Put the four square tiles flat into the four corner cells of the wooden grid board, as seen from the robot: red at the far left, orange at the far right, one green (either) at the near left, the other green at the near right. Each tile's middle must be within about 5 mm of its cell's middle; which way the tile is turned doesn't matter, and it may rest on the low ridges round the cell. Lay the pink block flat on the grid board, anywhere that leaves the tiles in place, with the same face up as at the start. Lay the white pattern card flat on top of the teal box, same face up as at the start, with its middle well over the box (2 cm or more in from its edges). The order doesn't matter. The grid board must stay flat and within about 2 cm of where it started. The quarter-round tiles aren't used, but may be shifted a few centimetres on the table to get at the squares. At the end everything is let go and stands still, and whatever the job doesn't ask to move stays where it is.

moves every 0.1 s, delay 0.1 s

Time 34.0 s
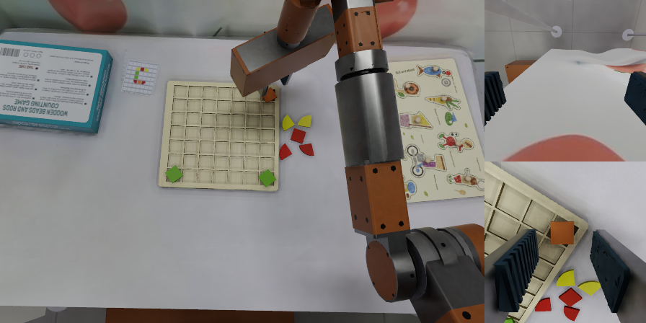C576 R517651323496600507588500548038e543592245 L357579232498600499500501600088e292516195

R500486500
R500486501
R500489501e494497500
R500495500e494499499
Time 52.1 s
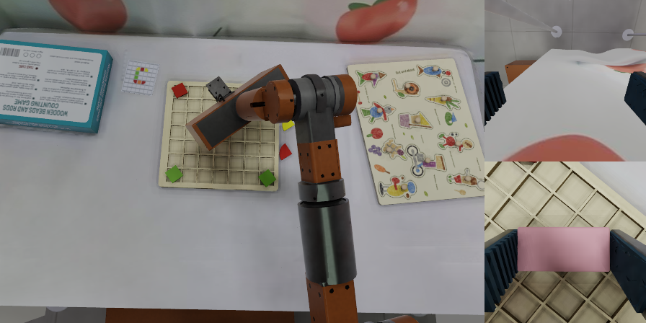C576 R493656313475591533580500561059e535614217 L357579232498600499500501600088e292516195

R500506500
R500505500
R500506500
R500505499
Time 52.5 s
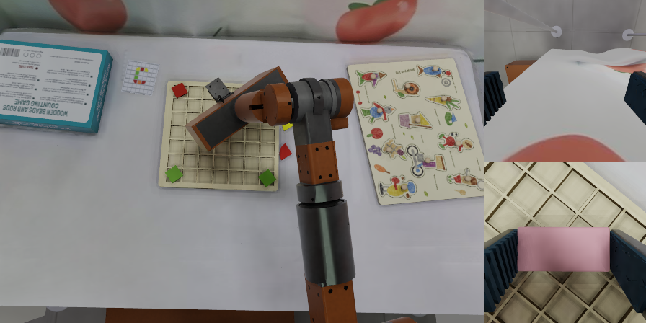C576 R493659313475591534580500560059e535614217 L357579232498600499500501600088e292516195

R500504499
R500502500500499500514
R500501500500499500512
R500500500500500500506
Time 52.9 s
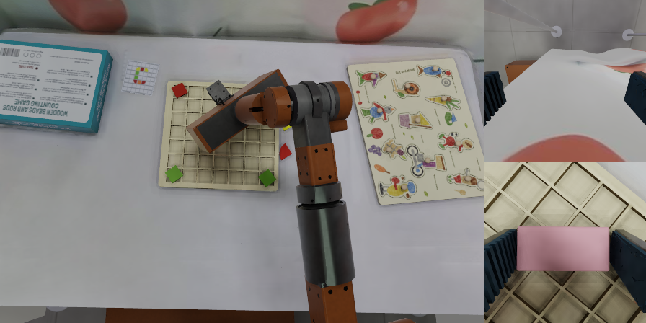C576 R493660313475591534579500561068e535614216 L357579232498600499500501600088e292516195

hold
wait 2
R500495500
R500490501
R500488501
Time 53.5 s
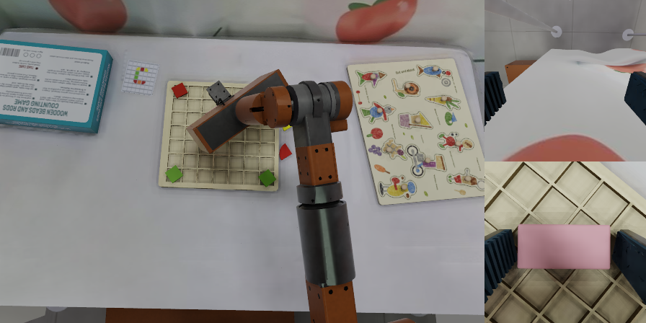C576 R493659313475591533579500561071e535614217 L357579232498600499500501600088e292516195

R500486500
R500486500
R499490501
R500496501
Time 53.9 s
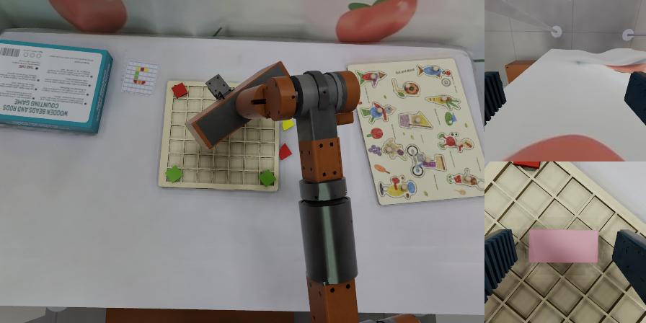C576 R493654313475591533579500561071e535613218 L357579232498600499500501600088e292516195

hold
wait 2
R495500503e498498502
R483501511501501501500e493492507
R468501520502502502500e487486513
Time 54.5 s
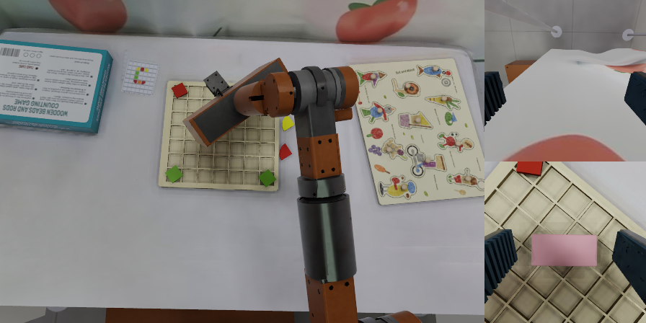C576 R491653314474591534580500561071e534612220 L357579232498600499500501600088e292516195

R456500525502502503500e482480518
R449500525503502503500e479476519
R446500522504502503500e479474518
R448499517503501502500e480473517
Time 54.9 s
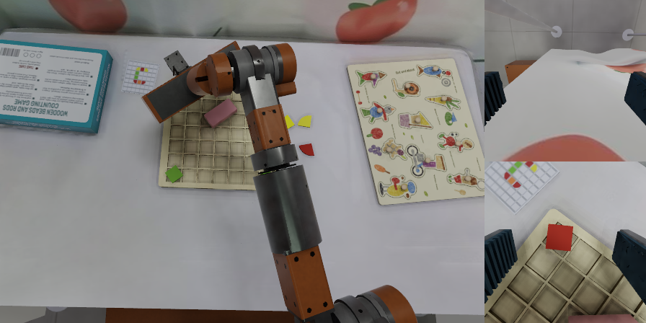C576 R475654324472588538582501558071e527605226 L357579232498600499500501600088e292516195

R455499512503500501500e482475515
R465499508503500501500e486480510
R480500503e491488505
R493500501e497495502
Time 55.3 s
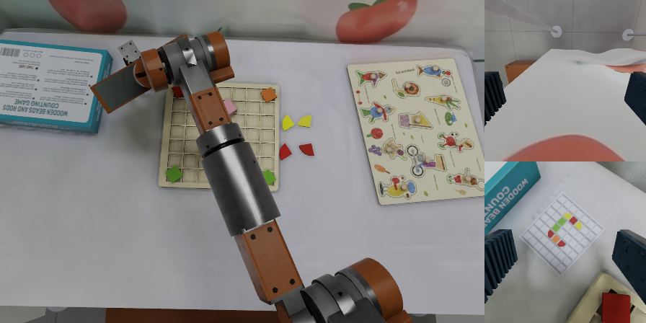C576 R455654329470585543583501556071e520595232 L357579232498600499500501600088e292516195

hold
hold
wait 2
R499501503503505501507
R498502506505510502507
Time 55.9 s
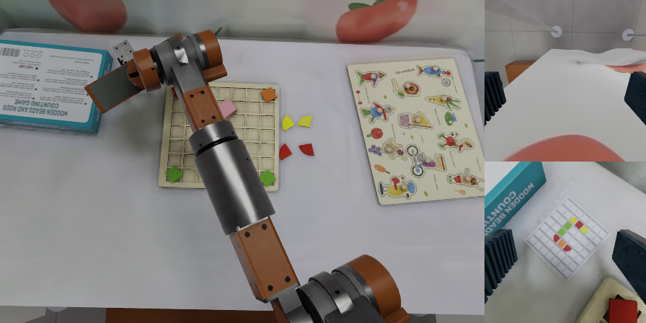C576 R453654330471585544584500555073e519594232 L357579232498600499500501600088e292516195

R498503502503508502500
R498503502503508501500
R498502504504509501500
R498501503504508502500
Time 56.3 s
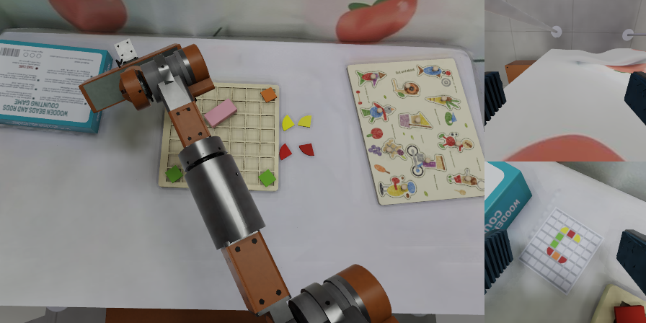C576 R453654332476581553591499542078e517595229 L357579232498600499500501600088e292516195

R499503503503508502500
R498503503503507501500
R498502503504507501500
R499501502503506501500
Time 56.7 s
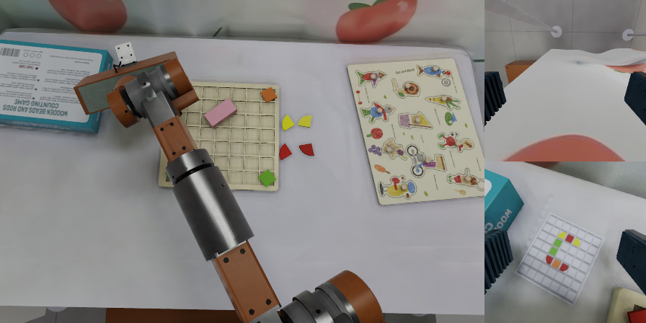C576 R453656333480578559595500532078e515596227 L357579232498600499500501600088e292516195

R499501501502506501500e500499502
R499502502503508501500e499498502
R500502504505509501500
R500503502503505501500
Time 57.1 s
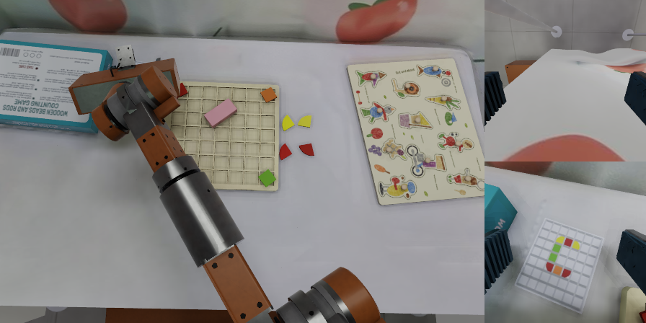C576 R453657335487574566598501519078e514595227 L357579232498600499500501600088e292516195

R498503499
R500503500
R500504500
R500504500
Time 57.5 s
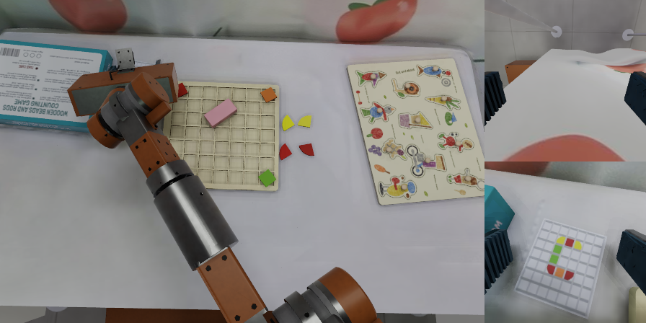C576 R452658335488573567599501517078e513594227 L357579232498600499500501600088e292516195

R500502500
hold
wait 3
R499504500
R500507500
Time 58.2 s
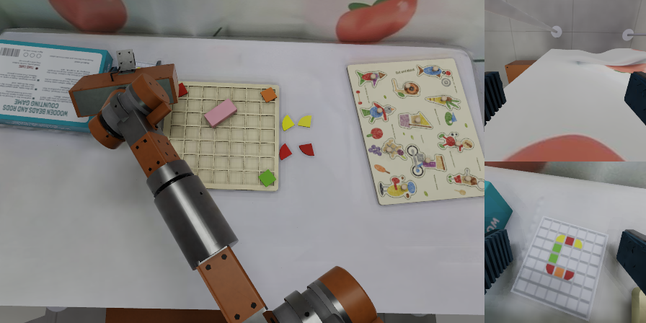C576 R452659335488573567599501517078e513594227 L357579232498600499500501600088e292516195

R500507500
R500507500
R500504500
R500503500
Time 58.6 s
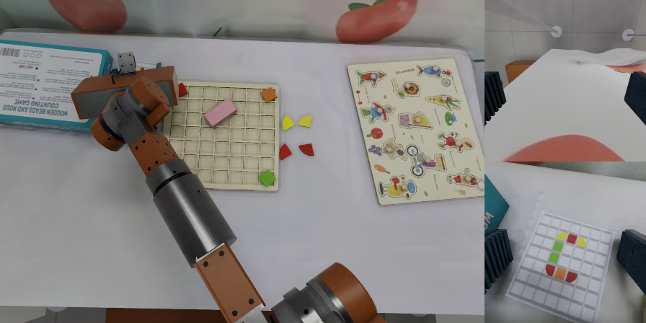C576 R452662335488573567599500517078e513593228 L357579232498600499500501600088e292516195

R500502500500499500482
R500501499499499500482
R501502499499500500491
R500500500500500500495
